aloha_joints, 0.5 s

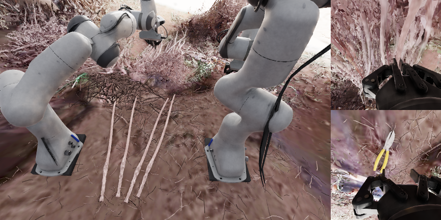R joints -46 -2 32 -155 2 162 -3, 427 -502 112, 14 -4 -99, 25 97 0, 72. L joints 130 -67 -138 -53 -40 123 -5, 749 -4 124, 24 -5 -97, 19 98 0, 11. Camera -406 -126 773, 65 3 -76, 3 -100 0
[2.269, -1.171, -2.402, -0.933, -0.706, 2.141, -0.093, 0.13, -0.811, -0.038, 0.553, -2.712, 0.031, 2.829, -0.050, 0.82]

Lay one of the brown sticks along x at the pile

[2.274, -1.201, -2.414, -0.929, -0.717, 2.187, -0.086, 0.00, -0.811, -0.038, 0.553, -2.712, 0.031, 2.829, -0.050, 0.82]
